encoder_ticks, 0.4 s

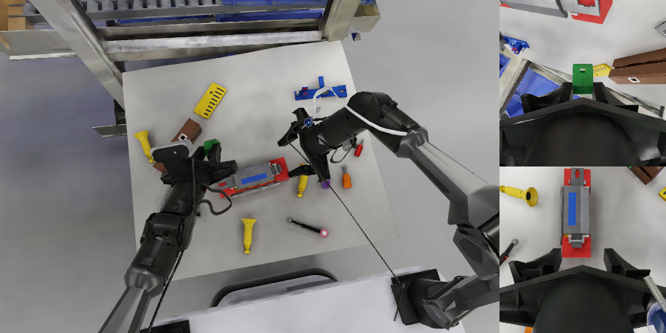R joints 18 111 -87 35 64 89, 353 -48 70, -2 54 -84, 99 10 4, 62. L joints -24 87 -48 -9 0 -18, 388 124 106, 75 -34 -56, 13 92 -38, 24. Camera 161 84 750, 27 -6 -96, -19 -98 1
2256,3315,1063,2451,2777,3065,62,1773,3043,1507,1948,2043,1840,24

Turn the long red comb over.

2257,3320,1068,2458,2795,3071,62,1821,3052,1472,1899,2173,1713,0
